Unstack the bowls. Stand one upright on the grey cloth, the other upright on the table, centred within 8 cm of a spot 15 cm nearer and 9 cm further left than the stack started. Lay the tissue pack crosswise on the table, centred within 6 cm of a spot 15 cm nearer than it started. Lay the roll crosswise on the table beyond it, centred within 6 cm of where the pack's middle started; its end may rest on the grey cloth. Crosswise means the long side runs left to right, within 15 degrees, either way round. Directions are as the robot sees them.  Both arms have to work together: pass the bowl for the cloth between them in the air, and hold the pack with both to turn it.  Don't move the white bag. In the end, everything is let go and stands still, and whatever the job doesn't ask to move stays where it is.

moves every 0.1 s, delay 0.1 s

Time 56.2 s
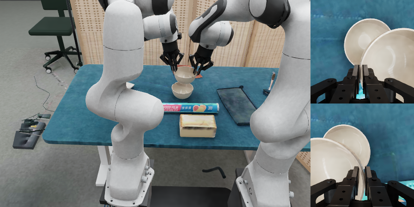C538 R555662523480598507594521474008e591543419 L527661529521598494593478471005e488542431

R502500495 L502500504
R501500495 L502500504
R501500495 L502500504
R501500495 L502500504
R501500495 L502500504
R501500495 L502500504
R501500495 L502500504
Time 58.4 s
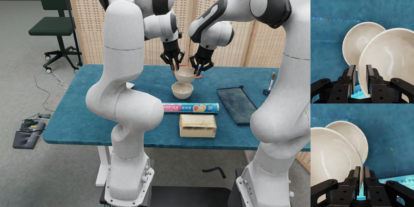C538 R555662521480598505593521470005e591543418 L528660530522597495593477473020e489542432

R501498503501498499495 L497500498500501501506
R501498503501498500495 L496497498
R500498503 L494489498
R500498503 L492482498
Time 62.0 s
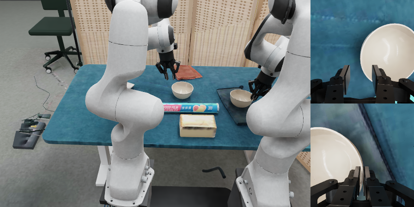C538 R627686501480598506593521469005e607544421 L522676533519598493594480473030e492548442

R505506509502498500495 L502502503
R504505508 L502501502
R504504508 L502500501
R504504508
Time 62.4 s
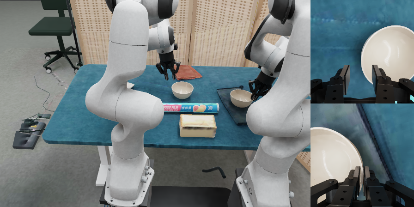C538 R628687501480598507593521469005e607544421 L523677534519598494594480472030e492549443

R503504508
R503504507
R503504507
R503504507
R503504507
R503504507
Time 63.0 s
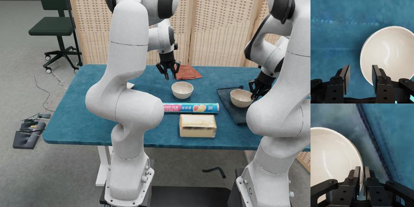C538 R628687502480598507593521470005e607544422 L523677534520598494594479472030e492549443

R503504506
R503503504
R502502503
hold
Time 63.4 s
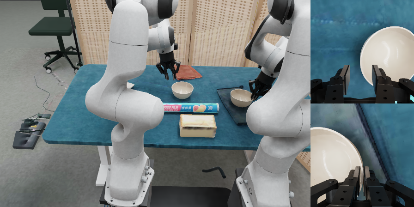C538 R628688503480598508593522471005e607545423 L523677534520598494594479472030e492549443

hold
hold
hold
hold
R500500499500500499525 L500502500
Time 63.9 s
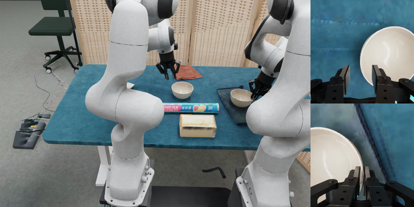C538 R628688504480598508593522471005e608545423 L523677534520598494594479472030e492549443

R500500499500500499525 L501505500
R500500499500500499523 L503515499
R499500498500500500514 L505525498
R499498498500500500505 L506534497
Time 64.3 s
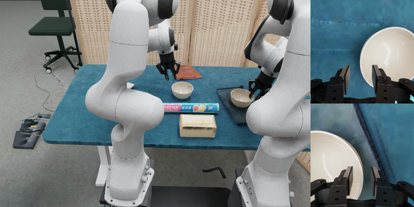C538 R629688504480598508593521471028e608545423 L524679534520598494594479472030e492549444

R499497497 L507539497
R502484496 L505532497
R505472495 L503522498
R512453491 L502510500500500500470
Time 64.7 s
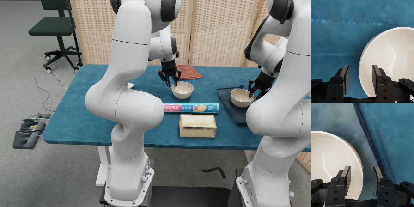C538 R629687504481598509594521472030e608545422 L525689533520598494594479472030e495553448

R517437486 L501502502501500500470
R523430478498501501540 L500498502501500500474
R527429472498501502540 L500497502501500500483
R527436469498502502540 L500498501500500500492
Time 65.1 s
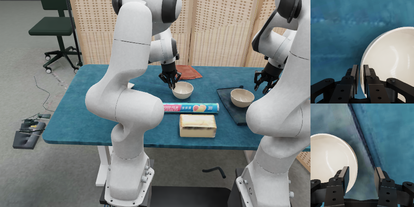C538 R635673503481598509594520473038e609541413 L526691533520598494594480472007e495554450

R525444468498502501540 L500498501500500500495
R517460473497502501534 L500497501500500500495
R509473478497501501526 L500496501500500500495
R502486483497501501517 L501484501
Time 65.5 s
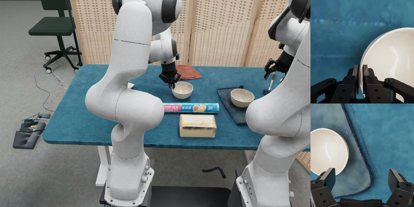C538 R644658498481597511594522473072e610537400 L526691533520598494594480472005e495554449

R498494486496501500509 L501473501
R497497487496501500500 L498456498
R497498487496501500500 L495442494499501500495
R497498488496501500500 L479442481498506501495
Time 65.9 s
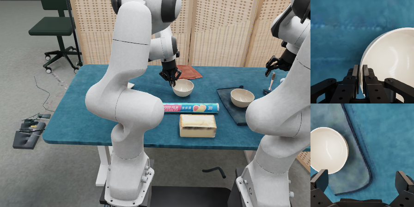C538 R645656497480597511594522473085e610537398 L527687535521598496593479471005e494553448

R497498488496501500500 L463447470498509501495
R497498488496501500500 L443464454498515502495
R497497488496501500500 L429478442497519502495
R497497488496501500500 L421487434497522502495
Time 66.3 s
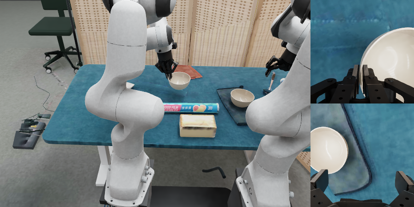C538 R645656497481598511594522473085e610537398 L518675532520598495590479462005e489546439

R497497490497501501500 L420490431497523501495
R497496492 L422490430498524501495
R497496492 L424489431498524501495
R498496493 L426488431498524500495
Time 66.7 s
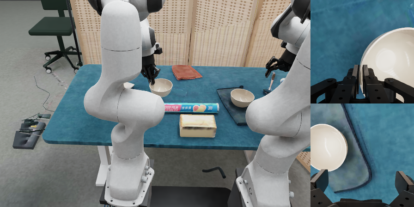C538 R644657496481598509594521473085e610537398 L491675515517598489578480441005e481540428

R498496493 L428488432498524500495
R498496493 L428489432498525500495
R498496493 L429489433499525500495
R498496493 L431492434499524499495
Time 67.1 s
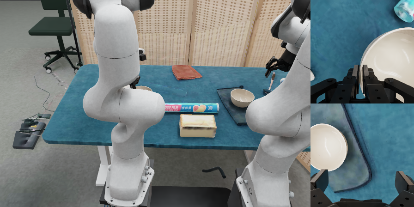C538 R644657496480598509594521473085e610537398 L471674501513598486564481426005e475538419

R498496494 L432494435498524499495
R498497496 L443502442498520499495
R498498497 L453509449498517499495
R498500498 L473518464498512499495
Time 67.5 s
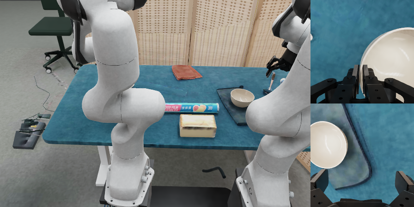C538 R644655495480598508593522472085e610537397 L450674486510598483547480414005e471536410

R498502499 L486525476499508500495
R498502499 L496530487500505501495
R499502499 L499535492499503501495
R499502499 L499535494
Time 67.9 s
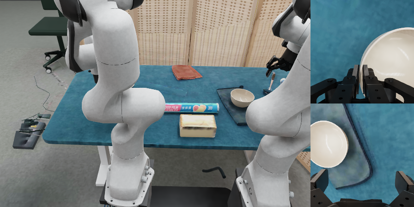C538 R644655494480598508593522472085e610537396 L445680480509598483540481410005e470537411

R499502499 L500533495
R499502499 L500525496
R499502500 L501518497
R499502500 L501510498
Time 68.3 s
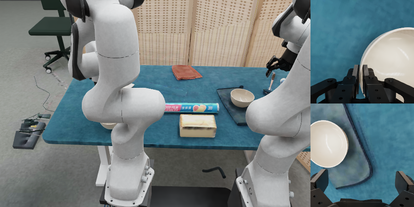C538 R644655494480598508593522472085e610537396 L445688479509598482539480410005e470538419

L501505499
L501502500
hold
hold
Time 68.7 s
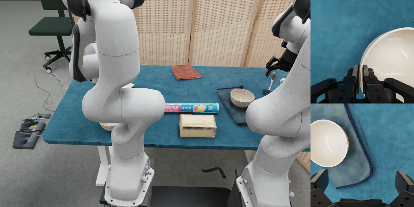C538 R644655494480598507593522472085e610537396 L445690479509598482539480410005e470539421

hold
hold
hold
hold
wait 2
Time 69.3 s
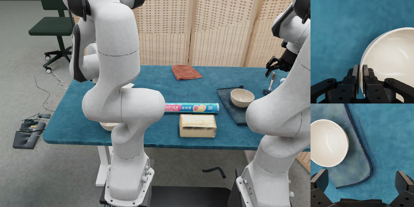C538 R644655494480598507593522472085e610537396 L445690479509598481539479410005e470539422

hold
hold
hold
L501500499
L501501499
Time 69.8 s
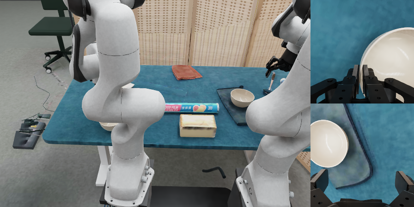C538 R644655494480598508593521472085e610537396 L445690479508598481539479410005e470539422

L501501499500500500525
L501501499500500500525
L501501499500500500523
L500501499500500500515
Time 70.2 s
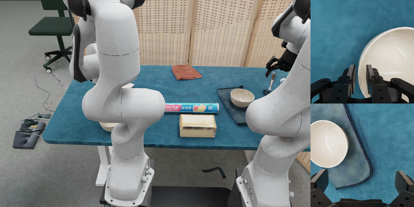C538 R644656494480598508593521472085e610537396 L445690479509598481539479410024e470539422

L500498500500500500506
L500496501
L499481504
L498467506
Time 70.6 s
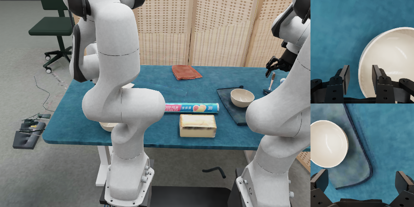C538 R644656494480598508593521472085e610537396 L445690479508598481539480410030e470538421

L498447509
L498431510
L499422511500499500540
L499419510500499501540
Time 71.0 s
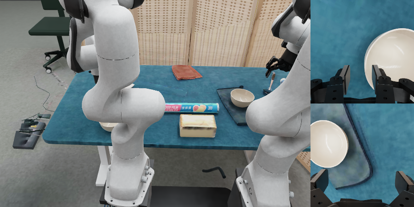C538 R644656494480598508593521472085e610537396 L444679484509598481538479410031e470537415

L499427507499498501540
L500435505499498502540
L500453500498498502536
L500469497498499503527
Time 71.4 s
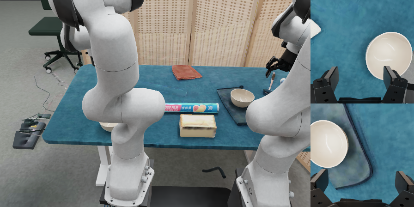C538 R644656494480598508593521472085e610537396 L444660489511598483537480409062e469536402

L499482493497499503519
L499490491497499503510
L498493490497498503500
L498493490497498503500
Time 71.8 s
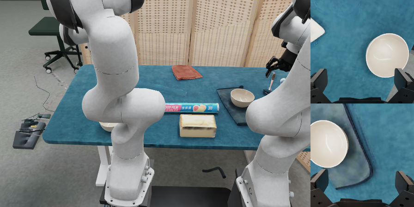C538 R644656494480598508593521472085e610537396 L445655490511598484537481409085e470536400

L498493490497498503500
L498493490497499503500
L498493490497499503500
L498493491497499503500
L498493491497499503500
L498493491497499503500
L498493491497499503500
L498493491497499503500
L498493492498499503500
L498494495
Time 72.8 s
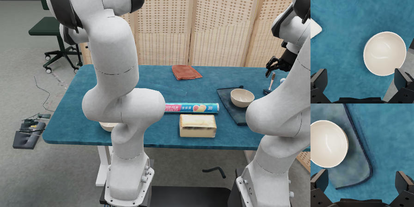C538 R644656494480598508593521472085e610537396 L444655489509598481538479410085e470536399

L498495496
L498498497
L498499497
L498500497
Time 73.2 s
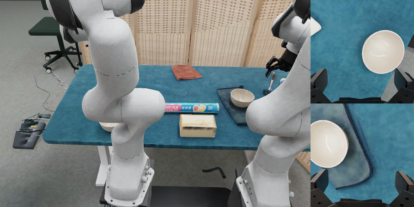C538 R644656494480598508593521472085e610537396 L444654488508598481538479410085e470536398

L499500497
L499500497
L499500497
L499500498
L500500498
L500500498
hold
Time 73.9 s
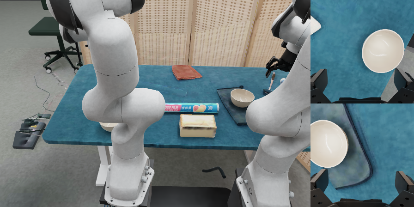C538 R644656494480598508593521472085e610537396 L444653488508598481539479410085e470536398

hold
hold
hold
hold
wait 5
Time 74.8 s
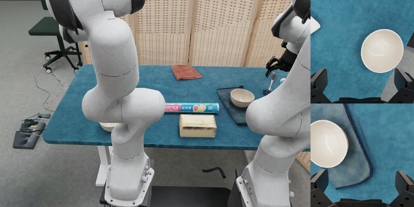C538 R644656494480598508593521472085e610537396 L444654487508598481539479410085e470536397

hold
hold
hold
hold
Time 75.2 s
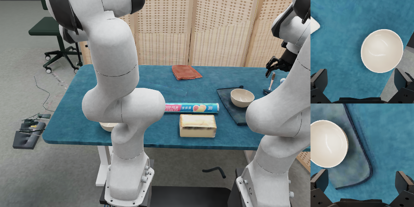C538 R644656494480598508593521472085e610537396 L444654487508598481539479410085e470536397

done
